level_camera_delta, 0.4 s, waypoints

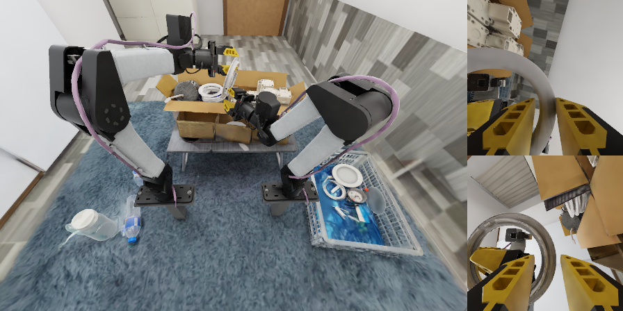R -15 338 551, -68 -11 72, -33 93 -17, 37. L 7 224 583, 96 14 25, 6 -96 28, 28. Camera 799, 1 79 61, 100 -2 0

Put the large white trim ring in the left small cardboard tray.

R500504500498500500478 L500500500500500500493
